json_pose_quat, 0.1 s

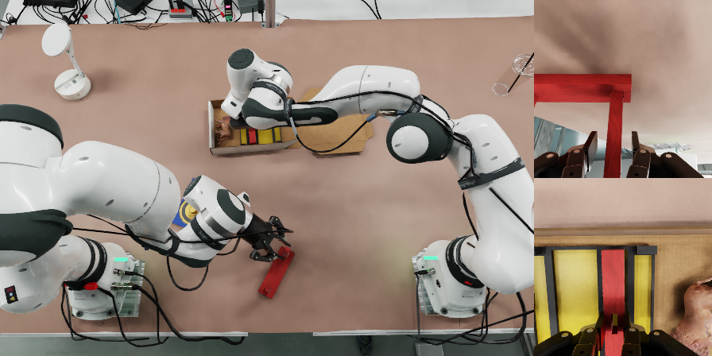R 490 81 33, 2 -2 -100, -8 100 -2, 22. L 29 -24 83, -36 -66 -66, 88 -48 0, 40. Camera -91 14 1037, 34 1 -94, 0 -100 -1
{"right": {"position": [0.490, 0.081, 0.033], "rotation": [0.009, -0.041, 0.999, -0.008], "gripper": 0.022}, "left": {"position": [0.029, -0.024, 0.083], "rotation": [0.210, 0.782, 0.466, -0.356], "gripper": 0.040}}

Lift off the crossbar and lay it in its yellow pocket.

{"right": {"position": [0.490, 0.082, 0.030], "rotation": [0.010, -0.037, 0.999, -0.008], "gripper": 0.000}}
